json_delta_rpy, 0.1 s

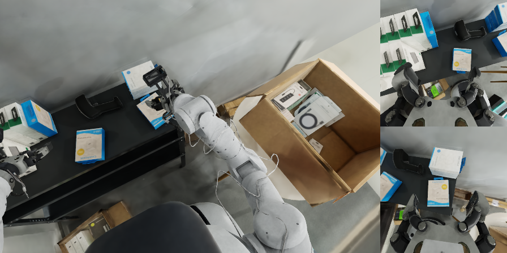R 562 -184 162, 79 15 -59, 16 -99 -3, 120. L 559 265 211, 70 -23 -67, -30 -95 1, 120. Camera 165 -83 862, 31 -18 -94, -49 -87 0

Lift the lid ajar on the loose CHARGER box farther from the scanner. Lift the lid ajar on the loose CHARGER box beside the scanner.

{"right": {"position": {"x": 0.3, "y": 8.7, "z": -9.8}, "rotation": {"roll": 0.0, "pitch": 2.8, "yaw": 0.4}}, "left": {"position": {"x": 0.4, "y": -10.4, "z": -8.3}, "rotation": {"roll": 0.4, "pitch": 1.0, "yaw": -0.6}}}
